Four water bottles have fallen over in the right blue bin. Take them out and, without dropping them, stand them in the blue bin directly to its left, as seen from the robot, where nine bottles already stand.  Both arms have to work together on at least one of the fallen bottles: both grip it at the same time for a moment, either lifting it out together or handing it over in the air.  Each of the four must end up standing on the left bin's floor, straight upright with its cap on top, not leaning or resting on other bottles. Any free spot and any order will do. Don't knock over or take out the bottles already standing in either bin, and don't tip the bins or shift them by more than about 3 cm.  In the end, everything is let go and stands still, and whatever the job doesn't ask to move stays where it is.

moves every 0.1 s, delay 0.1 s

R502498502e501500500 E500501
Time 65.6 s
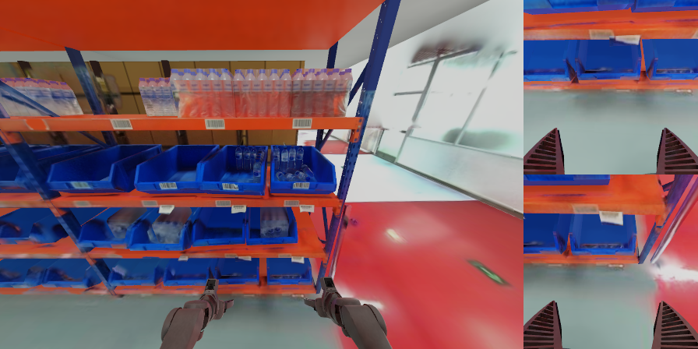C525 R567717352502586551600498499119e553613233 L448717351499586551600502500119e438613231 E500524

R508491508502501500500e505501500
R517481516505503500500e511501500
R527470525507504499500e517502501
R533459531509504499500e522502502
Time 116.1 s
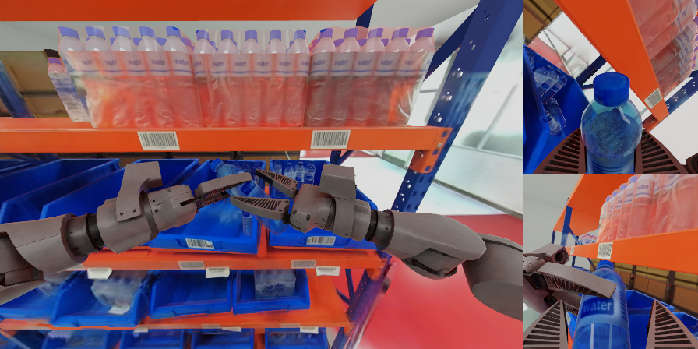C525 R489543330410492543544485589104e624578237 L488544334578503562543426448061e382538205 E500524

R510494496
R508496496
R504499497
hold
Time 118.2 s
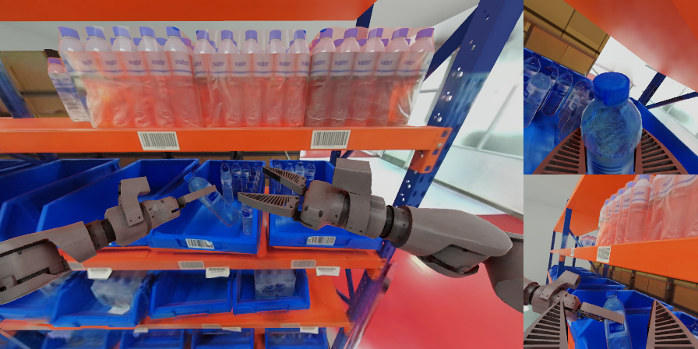C524 R492540329410492543543486589104e623579234 L451569365553513584576448460061e387569211 E500524

L455536563501486509490e518552546
L466533564500487509490e519546553
L477529564499489509490e520539559
L488522562499491510490e521531563
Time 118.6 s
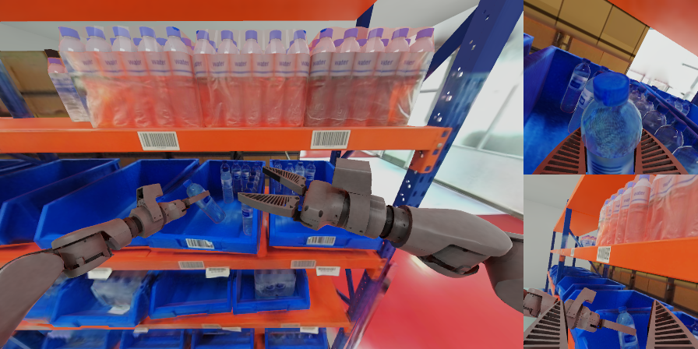C524 R492540329410492543543486589104e623579234 L435587389534521592588459476061e394588229 E500524

L496514560499493510490e521523564
L503506556499494509490e521515562
L506500550499495509490e520508558
L508494543499496509490e517503551
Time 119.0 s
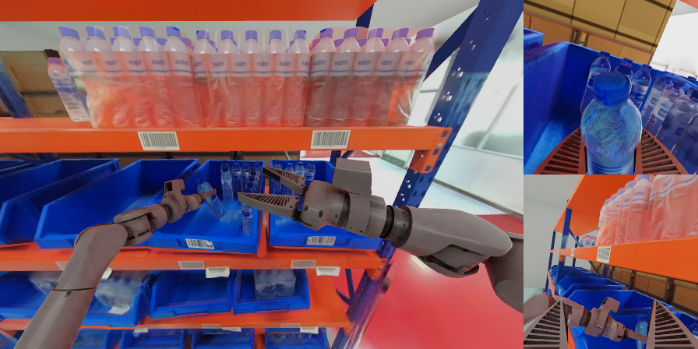C524 R492540329410492543543486589104e623579234 L434596411522528593595472486061e402597252 E500524

L507491535500497508490e514499542
L505490526501498506490e511498530
L502492515500498504490e507498518
L500495506e503498508
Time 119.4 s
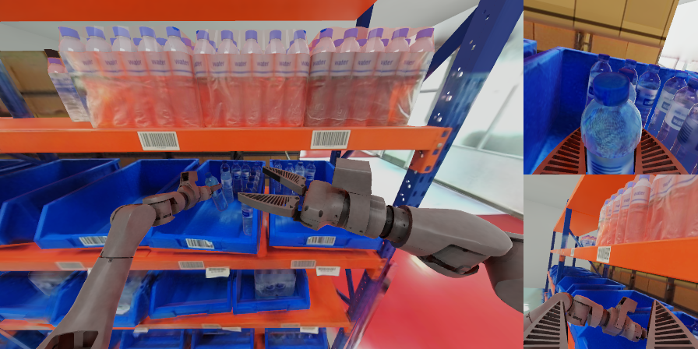C524 R492540329410492543543486589104e623579234 L437595423517531594598481489061e407597267 E500524

L498497502
hold
hold
hold
hold
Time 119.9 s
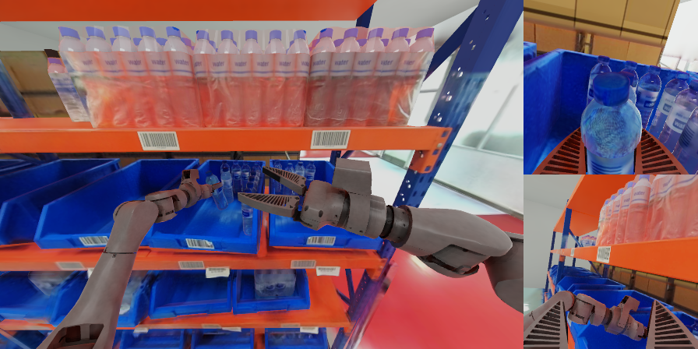C524 R492540329410492543543486589104e623579234 L437594424516531594598482490061e408597269 E500524

hold
R502501504e500501501
R507505514500502499500e498504504
R515510530500505498500e496508508
R523515545500507497500e494511513
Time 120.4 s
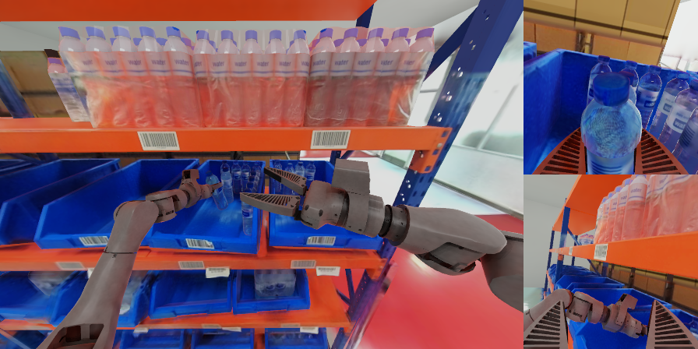C524 R494542332410494544545486588104e622580235 L437594424515531594598482490061e408597269 E500524

R530521558500509496500e492514518
R536526568499511496500e490516523
R540530575498511495500e488516529
R542535579496511494500e487516535
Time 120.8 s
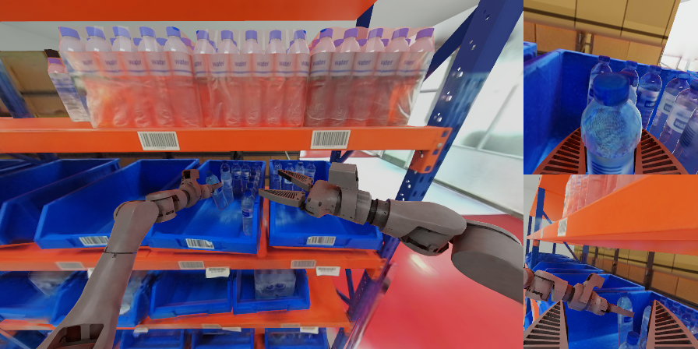C524 R506554355416500555554486583104e619586242 L437594424515531594598482490061e408597269 E500524

R543539582495512493500e485514540
R541544582494511493500e484512544
R538547580492510492500e483508548
R535548577491509491500e482503552
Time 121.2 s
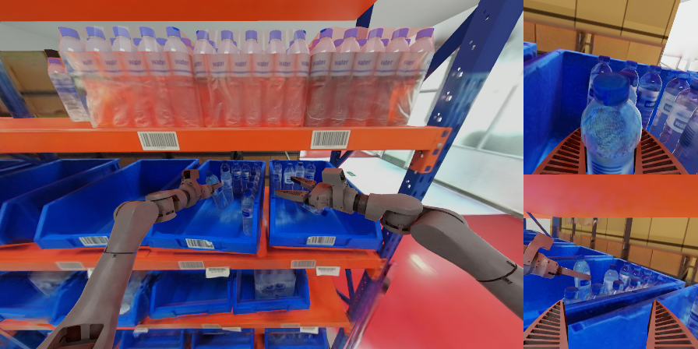C524 R521575386426515565564488576104e613591257 L437594424515531594598482490061e408597269 E500524

R531548573490508490500e482498553
R528547567490508489500e482492553
R528542561490507488500e482487552
R528538554490507488500e482483550
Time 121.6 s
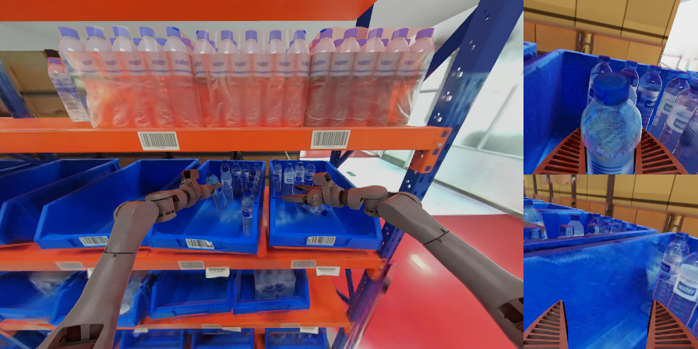C524 R532600412437537568570490570104e606591276 L437594424515531594598482490061e408597269 E500524

R529532549491507487500e483479547
R530525542491506486500e484476544
R533516537492506487500e486474539
R533508532494506488500e488475533
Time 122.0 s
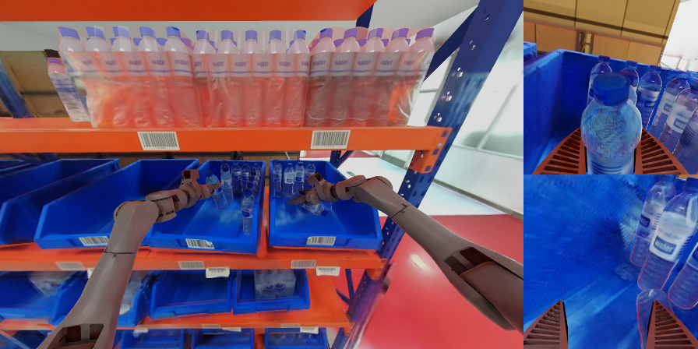C524 R543617429451558566574487566104e599584293 L437594424515531594598482490061e408597269 E500524

R532504526496506489500e490477527
R528499520497505490500e492480521
R523497515498504493500e494484516
R514495510499503496500e496489510
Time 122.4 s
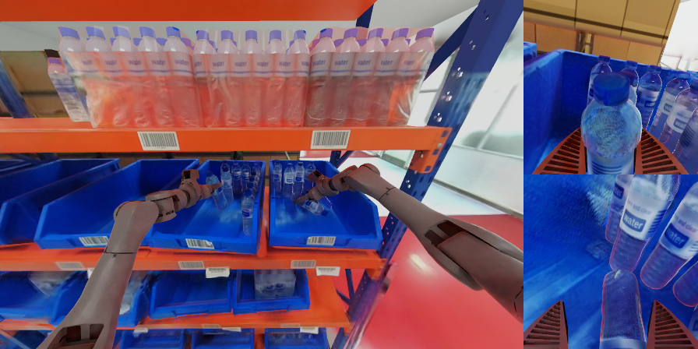C524 R554622437465569564576481562104e595576302 L437594424515531594598482490061e408597269 E500524

R507496505e498494505
R503496502
R503497502
R503498502
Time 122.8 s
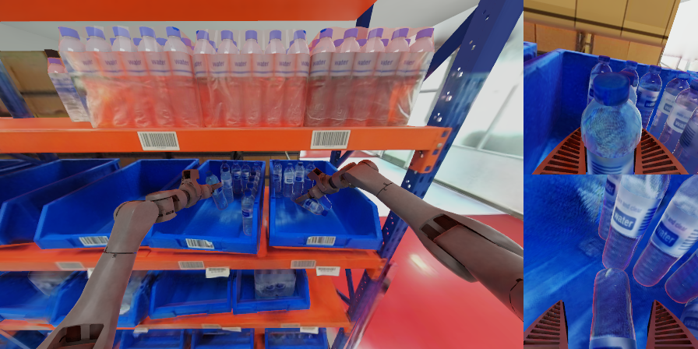C524 R556621438467570564576480561104e595574304 L437594424515531594598482490061e408597269 E500524

R503498502
R503498502
R502498502
R501498501
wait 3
R500503502500500500490 L499502505499501503490
